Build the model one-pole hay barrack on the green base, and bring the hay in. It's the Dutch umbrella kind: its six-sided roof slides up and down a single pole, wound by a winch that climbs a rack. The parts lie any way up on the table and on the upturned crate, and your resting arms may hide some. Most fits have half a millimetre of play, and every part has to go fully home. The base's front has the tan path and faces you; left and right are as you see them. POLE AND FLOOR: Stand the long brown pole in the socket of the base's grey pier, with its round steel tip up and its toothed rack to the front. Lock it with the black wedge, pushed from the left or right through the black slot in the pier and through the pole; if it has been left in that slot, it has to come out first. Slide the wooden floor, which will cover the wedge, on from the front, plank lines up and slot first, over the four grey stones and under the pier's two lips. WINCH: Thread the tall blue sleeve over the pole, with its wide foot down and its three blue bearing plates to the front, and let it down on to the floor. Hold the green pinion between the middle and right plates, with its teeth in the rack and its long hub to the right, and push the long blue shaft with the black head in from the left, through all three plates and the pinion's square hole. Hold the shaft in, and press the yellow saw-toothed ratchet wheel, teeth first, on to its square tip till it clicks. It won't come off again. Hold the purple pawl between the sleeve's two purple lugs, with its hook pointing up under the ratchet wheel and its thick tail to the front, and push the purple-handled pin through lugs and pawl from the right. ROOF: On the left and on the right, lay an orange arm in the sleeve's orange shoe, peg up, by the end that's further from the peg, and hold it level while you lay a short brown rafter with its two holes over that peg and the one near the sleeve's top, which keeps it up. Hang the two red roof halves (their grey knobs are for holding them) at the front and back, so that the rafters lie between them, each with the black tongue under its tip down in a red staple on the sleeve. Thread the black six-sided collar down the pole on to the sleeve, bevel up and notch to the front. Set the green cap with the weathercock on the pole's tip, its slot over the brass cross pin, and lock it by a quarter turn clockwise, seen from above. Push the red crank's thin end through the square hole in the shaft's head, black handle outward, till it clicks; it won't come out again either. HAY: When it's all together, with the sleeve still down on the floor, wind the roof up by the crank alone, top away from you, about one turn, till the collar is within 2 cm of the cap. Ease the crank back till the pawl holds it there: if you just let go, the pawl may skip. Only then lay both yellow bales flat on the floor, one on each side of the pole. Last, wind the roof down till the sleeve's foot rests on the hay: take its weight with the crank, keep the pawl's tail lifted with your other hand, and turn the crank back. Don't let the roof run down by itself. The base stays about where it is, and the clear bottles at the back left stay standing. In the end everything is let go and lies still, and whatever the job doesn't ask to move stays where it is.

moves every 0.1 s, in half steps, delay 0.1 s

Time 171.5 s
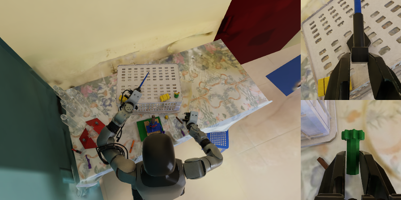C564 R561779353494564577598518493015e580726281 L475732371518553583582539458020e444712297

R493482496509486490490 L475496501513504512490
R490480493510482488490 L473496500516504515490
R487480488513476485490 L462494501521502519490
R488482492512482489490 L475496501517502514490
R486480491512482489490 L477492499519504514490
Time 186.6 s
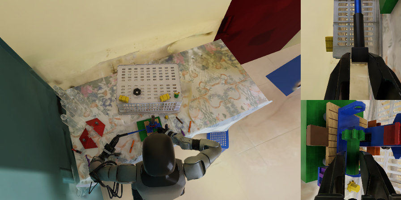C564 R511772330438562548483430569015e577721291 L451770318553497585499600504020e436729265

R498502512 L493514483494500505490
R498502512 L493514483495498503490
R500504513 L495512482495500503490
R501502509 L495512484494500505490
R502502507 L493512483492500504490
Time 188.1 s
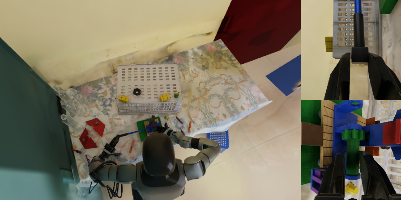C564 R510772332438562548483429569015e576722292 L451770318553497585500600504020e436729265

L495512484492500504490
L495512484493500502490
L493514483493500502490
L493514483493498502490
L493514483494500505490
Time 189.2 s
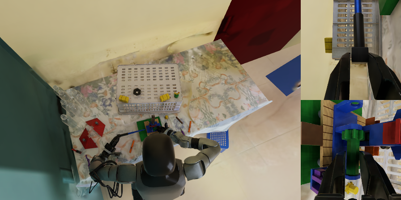C564 R510772332438562548483429569015e576722292 L452769320555497584500600504020e437729265

L497520482491502503490
L494518479491502503490
L493516481492500504490
L493514483492500504490
L495512484494500505490
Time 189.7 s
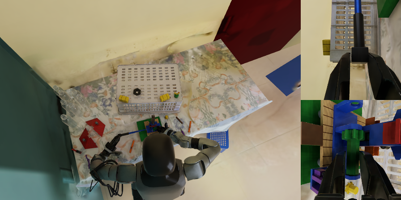C564 R510772332438562548483429569015e576722292 L453770320556499583500600502020e437729266

L493514483494500505490
L493512483494500505490
L491514482492500504490
L493512483493500502490
L493514483492500504490
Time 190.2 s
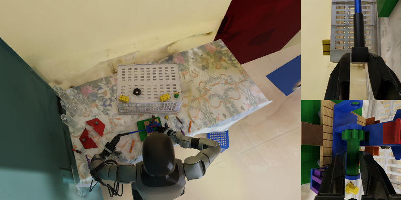C564 R510772332438562548483429569015e576722292 L453771320556499583500600501020e437729266

L493512483494500505490
L493512483494500505490
L491514482494498505490
L493514483494498505490
L493514483494500505490
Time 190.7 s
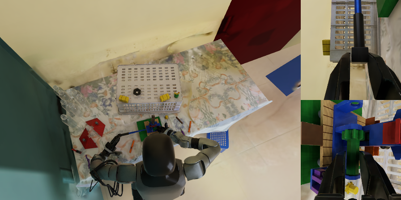C564 R510772332438562548483429569015e576722292 L452771320555499583499600502020e437729266

L493512483493500502490
L493512483493500502490
L495512484493500502490
L493512483494500505490
L493514483494500505490
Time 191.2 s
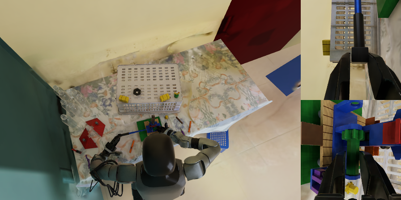C564 R510772332438562548483429569015e576722292 L453771320556499583500600502020e437729266

L492514485494500505490e498498493
L493512483492500504490e498498493
L495510484493500502490e496496492
L494510486493500502490e496496492
L493512483493498502490
L493514483493498502490
L493512483493498502490
L492512485494498505490
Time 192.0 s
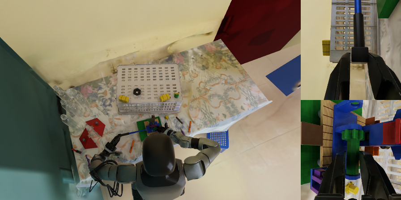C564 R510772332438562548483429569015e576722292 L453770320556499583500600501020e437729266

L492512485494500505490
L490512484494498505490
L490514484492498504490
L490512484493500502490
L490512484495498503490
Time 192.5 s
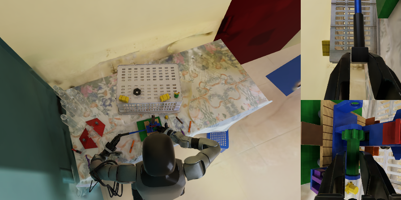C564 R510772332438562548483429569015e576722292 L453770320556499583500600501020e437729266

L492512485495498503490
L493514483494500505490
L493514483492500504490
L493514483492500504490
L495514484493500502490
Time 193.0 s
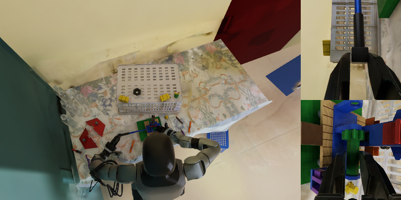C564 R510772332438562548483429569015e576722292 L453770320556499583500600501020e437729266

L491514482492498504490
L493514483494500505490
L493512483494500505490
L493514483495498503490
L493512483495500503490
L491514482494498505490
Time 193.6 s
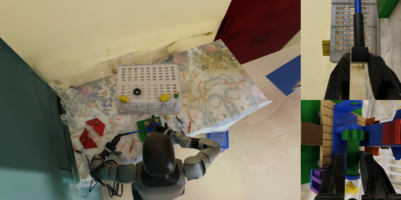C564 R510772332438562548483429569015e576722292 L453770320556498583500600502020e437729266

L493514483492500504490
L493514483492500504490
L493514483492500504490
L490512484492500504490
L492514485494500505490e500500494
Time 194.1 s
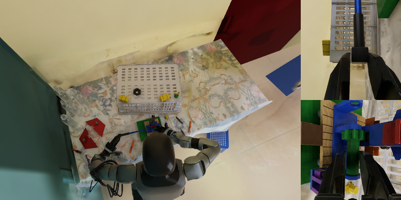C564 R510772332438562548483429569015e576722292 L453770320556499583500600501020e437729266

L492514485495500503490e501502496
L492514485e501502496
L492512485495500503490e500500494
L495514482492500504490
L495514484494500505490
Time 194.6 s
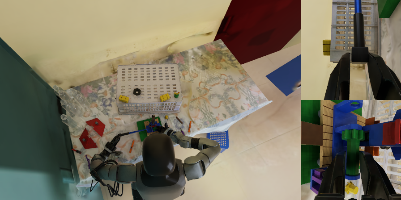C564 R510772332438562548483429569015e576722292 L453770320556498583501600502020e437729266

L493514483494500505490
L493514483494500505490
L495512484495500503490
L495512484495500503490
L495512484493500502490
L492514485492498504490
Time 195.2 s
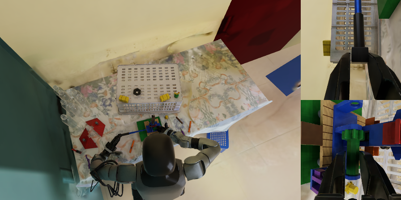C564 R510772332438562548483429569015e576722292 L453770320556498583501600502020e437729266

L493514483492498504490
L490512484494498505490
L492512485495498503490
L490512484495498503490
L490512484495498503490
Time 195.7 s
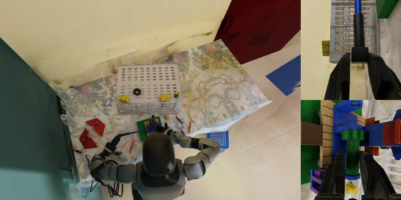C564 R510772332438562548483429569015e576722292 L453771320556499583500600501020e437729266

L492510485
L492512485495500503490
L492512485495500503490
L492512485492500504490
L495514482492500504490
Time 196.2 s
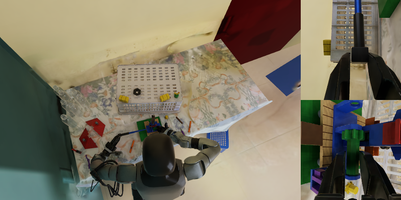C564 R510772332438562548483429569015e576722292 L453770320556498583500600502020e437729266

L495514482492500504490
L495514484493498502490
L493514483493498502490
L493514483495498503490
L493514483495498503490
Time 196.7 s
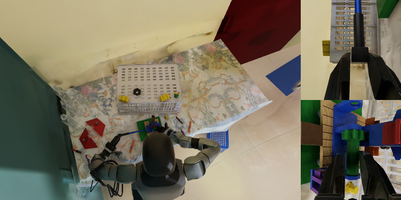C564 R510772332438562548483429569015e576722292 L453771320556499583500600502020e437729266

L491512482495498503490
L493512483493500502490
L493512483493500502490
L498514485493500502490
L504514487494500505490
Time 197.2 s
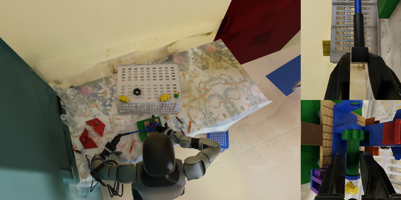C564 R510772332438562548483429569015e576722292 L453770320556498583500600502020e437729266

L506514487494498505490
L509514486493498502490
L512516487493500502490
L516516488494502500490
L517516486492502500490
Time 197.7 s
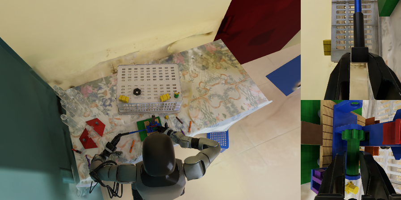C564 R510772332438562548483429569015e576721292 L453770320554498584497600503020e436729265

L522518484492502498490
L524518484492504498490
L528518485490504497490
L530520484491504495490
L531520482489506495490
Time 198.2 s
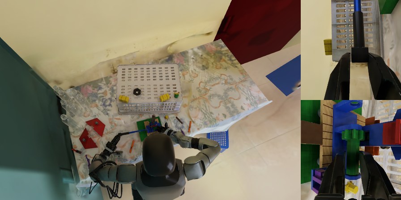C564 R510772332438562548483429569015e576721292 L453770321552499585495600504020e436728264

L533520483491506495490
L537520482490508493490
L539520483490508493490
L541522481490508493490
L541520481490508493490
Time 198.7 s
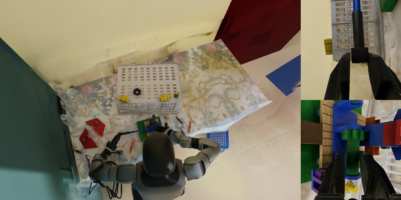C564 R511772332438562549483429569015e576721292 L453769322551499586494600505020e436728264

L540520479488510492490
L540520479488510490490
L541522477488510490490
L541522477488510490490
L541522477488512490490
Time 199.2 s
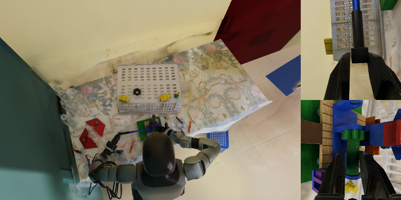C564 R511772332438562549483429569015e576721292 L453769322550499586492600506020e436728264

L541522477486512490490
L541522477486512490490
L541522477488512490490
L541522477488512490490
L541522477488512490490
L541522477488512490490
L541522477488512490490
L541520477488512490490
L500500500500500500490
hold
L505504497
L507508492
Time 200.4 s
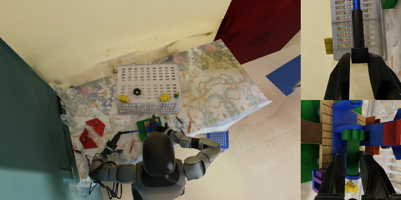C564 R511772332438562549483429569015e576721292 L453769323550498587492599506020e436728264

L508510488
L509512486494502498490
L508512488494502498490
L510512482495500496490
L512516476493498496490
L514518475491496495490
L515518473491496495490
